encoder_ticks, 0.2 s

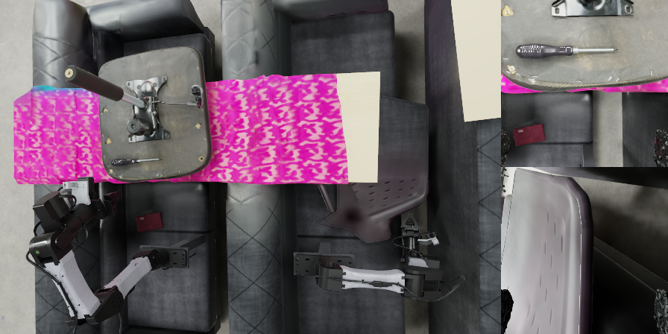R joints -95 193 102 6 -63 -13, 120 -672 41, 88 -12 -46, -48 -27 -84, 94. L joints 12 76 98 -85 7 10, 270 351 682, 46 -3 -89, -1 -100 2, 94. Camera 336 -348 1607, 1 24 -97, -1 -97 -24
971,4239,3209,2122,1333,1900,94,2188,2915,3162,1085,2129,2166,94

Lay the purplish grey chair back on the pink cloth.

969,4303,3297,2043,1296,1861,94,2188,2915,3162,1085,2129,2166,94
